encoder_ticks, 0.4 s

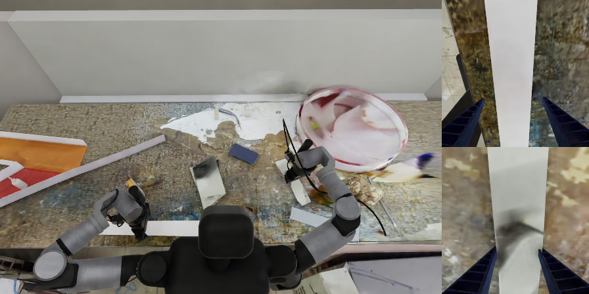R joints -88 -85 79 -83 -104 76 -93, 433 -386 14, 16 6 -99, 37 -93 0, 60. L joints 74 99 87 -141 109 79 -42, 201 318 41, 0 0 -100, 100 -1 0, 88. Camera -107 -7 1160, 55 -1 -84, -1 -100 0
1050,1082,2946,1108,869,2910,989,60,2886,3175,3035,445,3286,2943,1570,88

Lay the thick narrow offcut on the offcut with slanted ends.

1018,1072,2933,1115,859,2952,987,18,2886,3175,3035,445,3286,2943,1570,89
